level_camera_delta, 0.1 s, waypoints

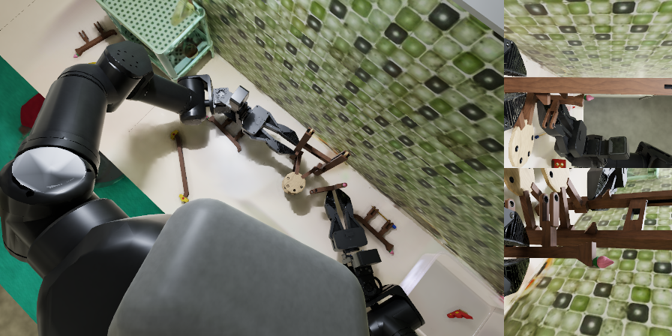R 234 763 52, -15 27 95, 98 -6 17, 12. L 124 733 168, 83 0 -56, -56 0 -83, 16. Camera 851, 0 99 15, 100 0 0

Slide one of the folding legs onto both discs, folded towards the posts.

R491513508500500505488 L499502500500501501484
